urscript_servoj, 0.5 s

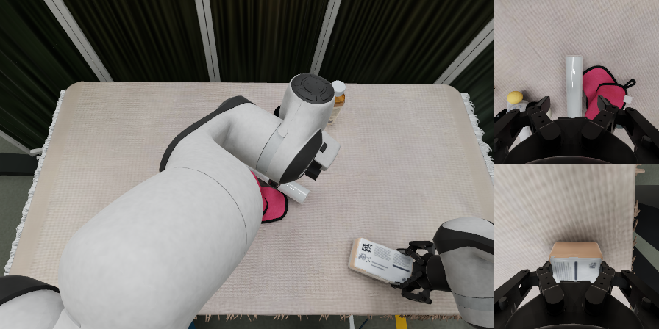R joints -1 -2 -24 -165 54 152 -8, 302 -352 30, 15 35 -92, -92 38 -1, 70. L joints -20 25 -12 -107 6 132 45, 545 -75 118, 0 0 -100, -82 57 0, 85. Camera 258 39 812, 40 -2 -92, -3 -100 1
servoj([-0.0134, -0.0265, -0.4184, -2.8736, 0.9395, 2.6573, -0.1444]) # right
rq_move(45) # right
servoj([-0.3489, 0.4359, -0.2020, -1.8746, 0.1118, 2.2986, 0.7834]) # left
rq_move(0) # left

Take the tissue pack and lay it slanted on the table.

servoj([-0.0239, -0.0594, -0.4285, -2.8858, 0.8694, 2.6547, -0.0915]) # right
rq_move(0) # right
servoj([-0.3462, 0.5239, -0.1881, -1.8849, 0.1326, 2.4000, 0.7836]) # left
rq_move(51) # left
